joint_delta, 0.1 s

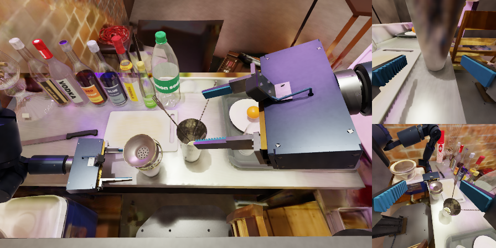R joints 67 78 118 113 -116 -36 67, 314 -29 387, 15 87 -47, 98 -17 0, 91. L joints -13 83 119 -122 -78 -99 21, 356 196 61, 9 -96 -25, -100 -10 0, 92. Torso joints 557. Base. Head 0 57. Camera 153 3 618, 54 1 -84, -1 -100 -1

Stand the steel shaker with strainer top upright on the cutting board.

R500500500500500500500501 L507512480500478509500499 B500500500 E500500
